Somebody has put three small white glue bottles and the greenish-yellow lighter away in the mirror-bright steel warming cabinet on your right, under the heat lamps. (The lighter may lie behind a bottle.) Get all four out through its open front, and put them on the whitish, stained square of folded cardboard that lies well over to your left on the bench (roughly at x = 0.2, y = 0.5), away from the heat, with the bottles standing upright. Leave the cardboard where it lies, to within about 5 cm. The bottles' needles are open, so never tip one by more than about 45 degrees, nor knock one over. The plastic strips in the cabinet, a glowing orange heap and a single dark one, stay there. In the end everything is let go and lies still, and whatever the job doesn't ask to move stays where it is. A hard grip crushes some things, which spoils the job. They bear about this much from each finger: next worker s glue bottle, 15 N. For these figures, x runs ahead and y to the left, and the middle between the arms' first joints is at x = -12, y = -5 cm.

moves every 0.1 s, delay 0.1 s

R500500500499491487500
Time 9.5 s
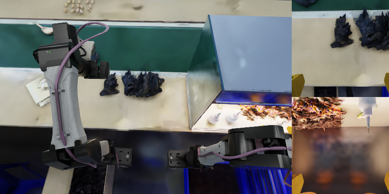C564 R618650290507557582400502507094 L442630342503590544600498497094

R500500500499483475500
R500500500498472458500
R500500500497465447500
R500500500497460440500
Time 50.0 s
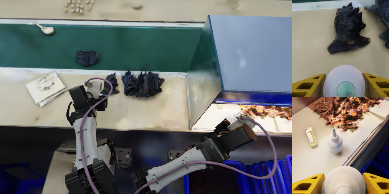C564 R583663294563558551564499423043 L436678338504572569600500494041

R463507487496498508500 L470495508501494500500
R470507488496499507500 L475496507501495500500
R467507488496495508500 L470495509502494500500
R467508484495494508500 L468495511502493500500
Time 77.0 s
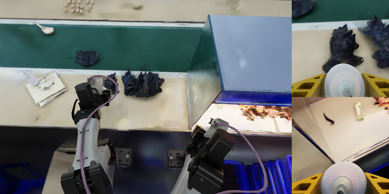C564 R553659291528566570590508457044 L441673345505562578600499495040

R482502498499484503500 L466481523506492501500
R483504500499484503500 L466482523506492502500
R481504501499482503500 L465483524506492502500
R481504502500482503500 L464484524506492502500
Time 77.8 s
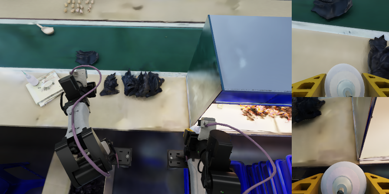C564 R542659290494567574599512497044 L420674354490562577599498514040

R479514515501482504500 L459488523505489502500
R479515522502485503500 L455490523504488502500
R479515527503487502500 L452491524504486502500
R477514530503488502500 L450490524504486502500
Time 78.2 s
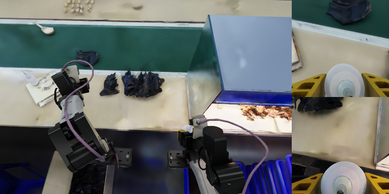C564 R535665294475567570597516520044 L408675360482563576597498525040

R476514531503488501500 L451491523504486502500
R476513531504489501500 L453491522503486502500
R479513532505493500500 L454492521503487502500
R482512532505495499500 L455494520503487501500
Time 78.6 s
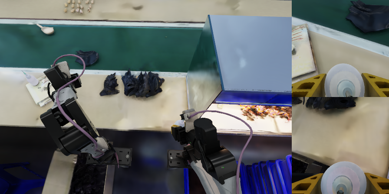C564 R529669300466567566594516531044 L397675365474563573594499535040

R483513533505497498500 L454495519503486501500
R486513535506498497500 L455497519502486501500
R487514535506499497500 L455497519502486501500
R488513535507499497500 L455498519502486501500
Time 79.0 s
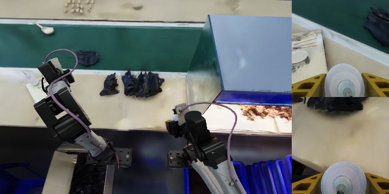C564 R524674308465568564592514536044 L385676370466563569589499545040

R489513535508498497500 L455500517501486500500
R489514534509498496500 L456502516501486500500
R490515534509498496500 L457505515500486499500
R491515534509498496500 L458507514499486498500
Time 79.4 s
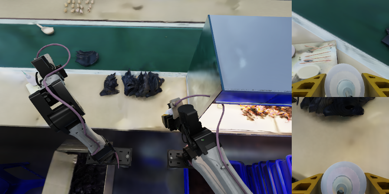C564 R521679316467569565592510537044 L373677377458563566584499555040

R491515533509498497500 L458510513498485498500
R492514530510498497500 L461512512498486498500
R495509524509499498500 L471511507498489498500
R497508520509499499500 L476513504498490498500
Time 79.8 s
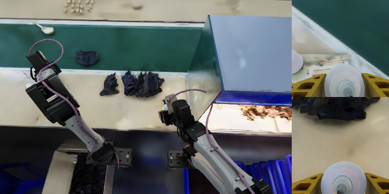C564 R518687325469570565592505539044 L361679382451564559577499564040

R499508516508499499500 L479514503499491498500
R499511513507499499500 L479514505499492499500
R501513510505500498500 L481513505499492499500
R502511507505500499500 L486513503499494499500
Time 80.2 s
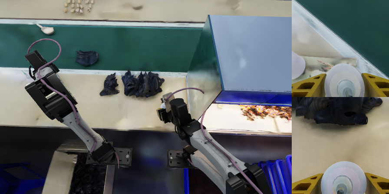C564 R517689328468567567592504540044 L357683383450566556573499568040

R502509505504500499500 L489511502500495500500
R503509503504500499500 L491511501500496500500
R504511502503500498500 L491511502501496501500
R504513500 L491513502501496501500
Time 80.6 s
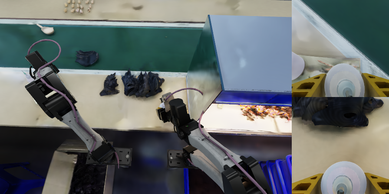C564 R517690330468565568592503540044 L357685383449567554572499569040

R504512500 L491512502501496501500
R504509500 L492510501501496501500
R505506500 L493508501501496501500
R505506499 L493507501501497501500
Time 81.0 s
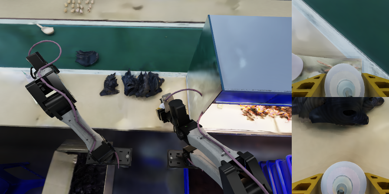C564 R517692330468565569592503540044 L356687384449567554572499569040

R505507498 L494508500501497500500
R504506498 L494508500500497500500
R503503500 L495508500
R502501501 L496504500
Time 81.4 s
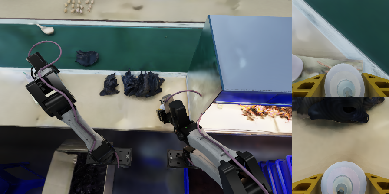C564 R517693330469565569591501541044 L355689384448567553571499571040

L497498501
L498498501
L498497501
L498497501
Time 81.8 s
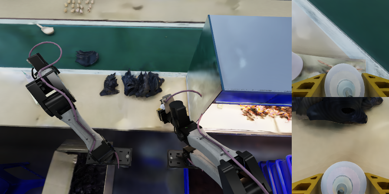C564 R518693330469564570591500540044 L355689384447567553570499571040

L499498501
L500498501
L500498501
L500498501
hold
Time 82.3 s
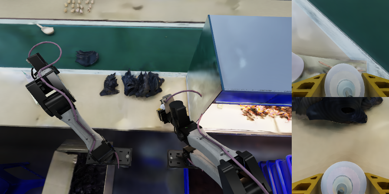C564 R518693330469564570592500540044 L354689384447566553570499572040

hold
hold
hold
R500500499499500500524 L501500500500500500528
R500500499499500500524 L501500500500500500528
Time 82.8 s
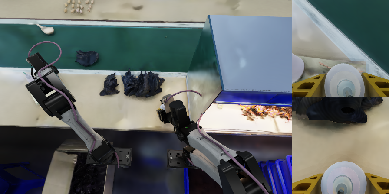C564 R518693330469564570592500540048 L354689384447566553570499572045

R500500500499500500514 L501500500500500500516
hold
hold
hold
R502494493 L508492493
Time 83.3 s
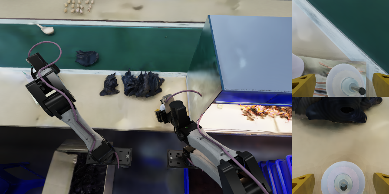C564 R518694330469565570592500540067 L354689384447566553570499572067

R505488487 L515484487
R508476476 L527475478500502500500
R510470467499500501500 L534464473501503500500
R509474459494500501500 L540463475501506501500
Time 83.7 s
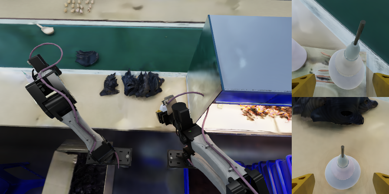C564 R520686325468560573592501540067 L359686378447567552570499572067

R506482454488500501500 L544471480500510501500
R505497463486501500500 L536487487499509500500
R509501462485502500500 L540498489497512498500
R512496462486503502500 L543500488497513498500
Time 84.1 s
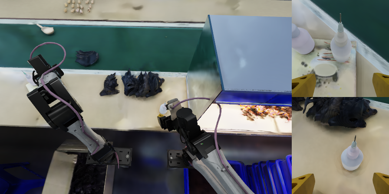C564 R519678316464561570591505542067 L367678373448565555573500568067

R509490470491502502500 L538499489498512498500
R511486470491503503495 L541493490499513499500
R514488468490503503495 L543492490500515500500
R513490473492503503495 L539497490499513499500
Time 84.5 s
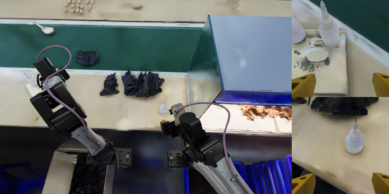C564 R522674307463566566591512539064 L377678369454567558579500562067

R516487473493505504495 L542497490499514499500
R519488471492506503495 L544497490499515499500
R516489476493505503495 L539500490499513499500
R520488477495508502495 L542499489499514499500
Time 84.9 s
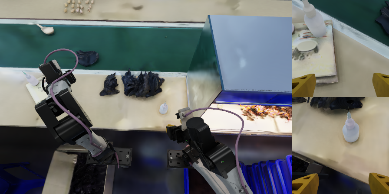C564 R527669300464567565593516534057 L387677365461568562585501553067

R524491477494511500500 L544500487499515499500
R523490476496511500500 L546502485498516498500
R526490479497515498500 L549501485498517498500
R530494481497519496500 L549502486498517498500
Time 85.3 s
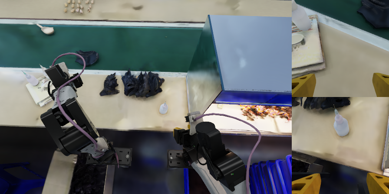C564 R535664294474569568597518518053 L398676361469567567591501541067

R528497482497521494500 L552505484498517498500
R523499483497519494500 L552506482498517498500
R521501486498519493500 L551506482498517498500
R517501487498515493500 L550506482497517498500
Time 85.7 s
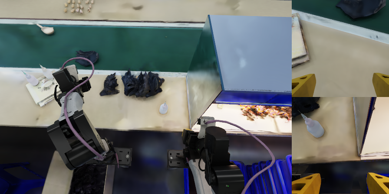C564 R544663290497572569599514490053 L410675357477568570596502529067

R515501490499514493500 L550506482497517498500
R517500492499516493500 L550508481497517498500
R519501494499518493500 L549509479497517497500
R519502495499518492500 L549510479497517497500
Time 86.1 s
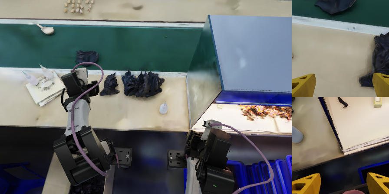C564 R551664287520574565593506464053 L424674352488567573599502513067

R521504497499518492500 L549509479497517497500
R522506499498518492500 L549510479496517497500
R525508503499516492500 L549510478496517497500
R529508505500516491500 L548511477496517497500
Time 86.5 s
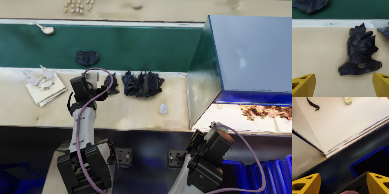C564 R558666284541575552579499439053 L437674348500567574600502498067

R532509511501511491500 L550512475496517498500
R534509515502507491500 L550512474496517498500
R535509518503504491500 L549513474496517498500
R535509523504500492500 L546513473495516498500
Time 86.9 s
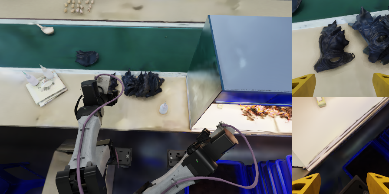C564 R566671285551574544570495428053 L450674344512566574598502482067

R537509526505498494500 L544514473495515498500
R529504521505497494500 L531513478495510498500
R526502526506493495500 L529513478495509498500
R523502534508488494500 L532513477495510499500
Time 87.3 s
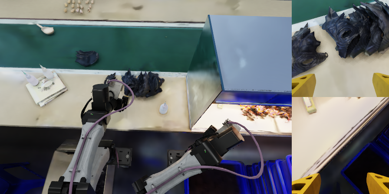C564 R576676289554573543567494426053 L463674338524566571594502466067

R517503530507489496500 L527513479496509499500
R517505533507488496500 L528513478496510499500
R518502536508486495500 L528513478496510499500
R514502532507488496500 L525512480496509499500
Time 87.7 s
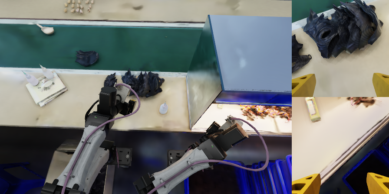C564 R582680297550571550573496432053 L474675333534566567589501454067

R514503534507487496500 L528511479497510499500
R514501539509486495500 L529511479497510500500
R511500534508488495500 L524511481497509500500
R510501536508487496500 L525510482498509499500
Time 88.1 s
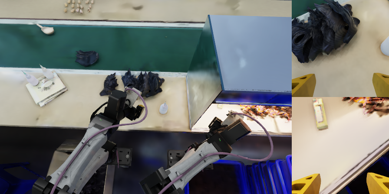C564 R585684305543571556579500439053 L485675327545566560580500440067

R511498539509486494500 L526508482499509499500
R510496534508488494500 L524508484499508499500
R508498533507488496500 L523506485500508499500
R506496531507489495500 L519507488500506499500
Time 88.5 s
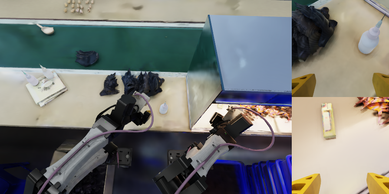C564 R589687312538570561584502446053 L492675323551565556574499433067

R506494532507489495500 L520508487499507500500
R505493529506490495500 L517507489499506500500
R505490526506492495500 L513506491499504500500
R506486523506493495500 L511504493500503499500
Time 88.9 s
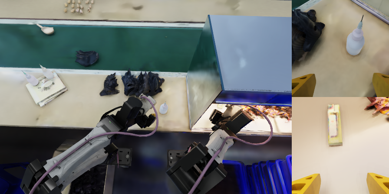C564 R590690318533570564588503452053 L498676319555566551569499427067

R505485522506494495500 L510502494501503499500
R504487520506494496500 L508502495
R502489519505494497500 L508503494500502499500
R502490518504494497500 L508503494500503499500
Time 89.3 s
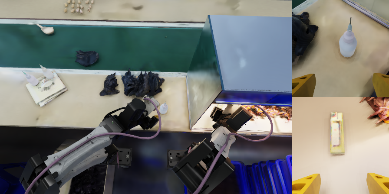C564 R591689321533568565589502454053 L501676318557565550566499425067

R502489518504494497500 L508503494
R502489516504495497500 L505503496
R501490513504495497500 L503503497
R500490511504495497500 L500502498
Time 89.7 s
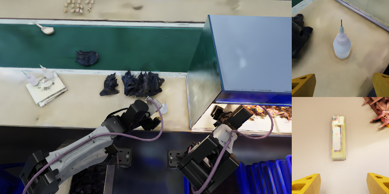C564 R592689323532568566589502455053 L503677317558565548564499424067

R500491510504496498500 L499503498
R499491510504496498500 L499503497
R499491510504496498500 L499502497
R499492508503496498500 L499503497
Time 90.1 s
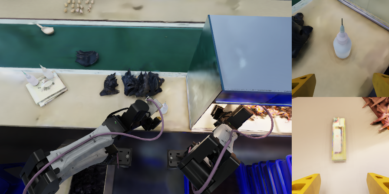C564 R592689324531567567590502456053 L504677317558566548565499424067

R500494506502497499500 L499503498
R500497503 L499503498
L499502499
hold
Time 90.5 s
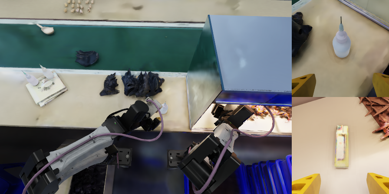C564 R592687326530565570591501459053 L503678316558566548565498424067

hold
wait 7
R501504502 L504503503
R502507504 L507506507
R505511511 L514512514
